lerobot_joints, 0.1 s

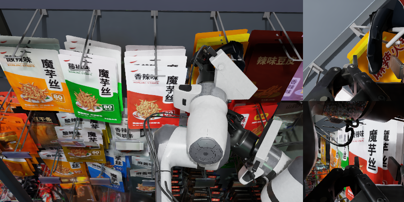R joints 18 -68 -34 -161 81 129 70, 373 -178 697, 55 79 25, 82 -57 0, 50. L joints 51 -63 -67 -111 -62 165 -134, 514 -203 791, 98 -20 -9, -21 -72 -67, 56. Camera -119 -14 1326, 65 -2 -76, -1 -100 2
{"right_j1.pos": 18.4, "right_j2.pos": -68.2, "right_j3.pos": -34.0, "right_j4.pos": -160.9, "right_j5.pos": 81.3, "right_j6.pos": 128.6, "right_j7.pos": 69.7, "right_grip.pos": 57, "left_j1.pos": 51.4, "left_j2.pos": -63.5, "left_j3.pos": -66.8, "left_j4.pos": -110.8, "left_j5.pos": -62.1, "left_j6.pos": 165.3, "left_j7.pos": -133.8, "left_grip.pos": 64}

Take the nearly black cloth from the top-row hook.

{"right_j1.pos": 18.4, "right_j2.pos": -68.2, "right_j3.pos": -34.0, "right_j4.pos": -160.9, "right_j5.pos": 81.3, "right_j6.pos": 128.6, "right_j7.pos": 69.7, "right_grip.pos": 58, "left_j1.pos": 52.0, "left_j2.pos": -62.3, "left_j3.pos": -67.6, "left_j4.pos": -109.9, "left_j5.pos": -62.4, "left_j6.pos": 166.2, "left_j7.pos": -132.8, "left_grip.pos": 63}
